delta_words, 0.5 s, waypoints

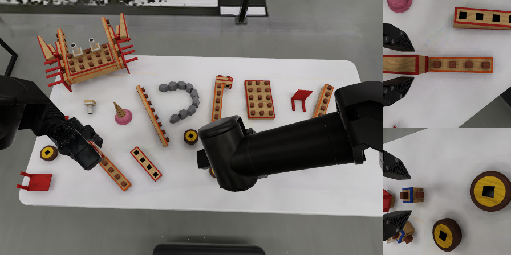R 217 685 171, 49 87 5, -11 0 99, 55. L -316 680 210, -2 100 1, -69 -1 -72, 45. Camera 740, 0 92 39, 100 0 0

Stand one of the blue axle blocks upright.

R tipaway 0 close 1 L left 1 up 34 tipaway 0 open 1
